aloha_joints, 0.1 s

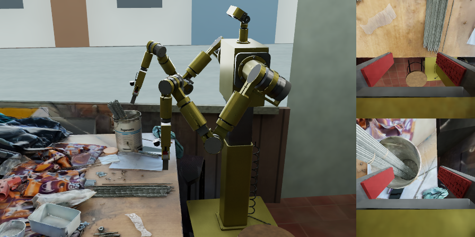R joints -46 98 -126 99 8 -123 -135, 567 -281 267, 35 -2 -94, -8 -100 -1, 83. L joints -122 -84 110 -115 -25 138 -32, 426 408 194, 2 -3 -100, -5 -100 3, 83. Camera 520 1838 926, -10 -93 -34, -99 10 0
[-2.121, -1.473, 1.924, -1.999, -0.440, 2.417, -0.553, 1.00, -0.807, 1.705, -2.194, 1.727, 0.138, -2.151, -2.364, 1.00]

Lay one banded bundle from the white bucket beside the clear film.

[-2.110, -1.488, 1.956, -1.965, -0.424, 2.303, -0.548, 1.00, -0.807, 1.705, -2.194, 1.727, 0.137, -2.151, -2.364, 1.00]
